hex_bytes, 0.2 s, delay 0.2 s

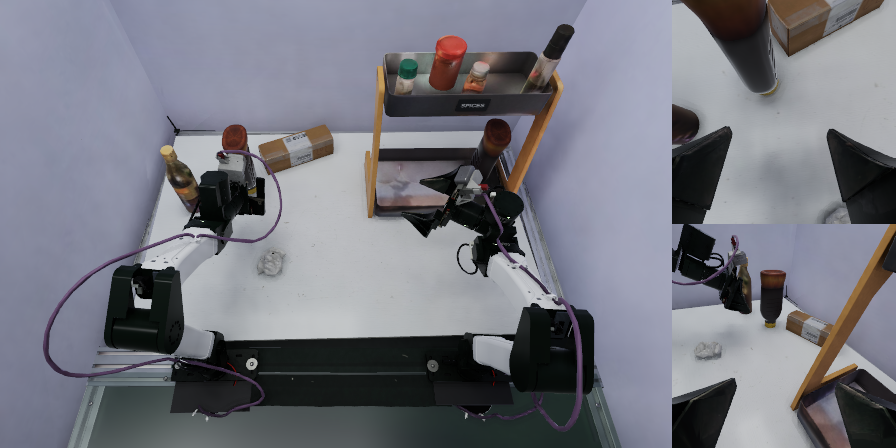R 186 705 489, -87 -5 50, 50 -10 86, 94. L -244 816 580, 9 42 90, 99 3 -12, 95. Camera 949, 0 86 51, 100 0 0

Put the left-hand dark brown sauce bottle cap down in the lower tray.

83D74989B90C8087F900083B7C683A81B88B7E7014
